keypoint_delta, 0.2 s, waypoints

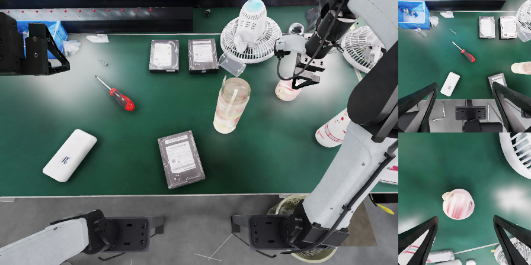R 300 451 384, 0 100 4, 30 -3 95, 98. L -273 242 221, 0 90 44, 100 -1 2, 98. Camera 537, 1 92 38, 100 -1 0

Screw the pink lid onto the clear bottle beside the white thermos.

R497501497508495489496504493
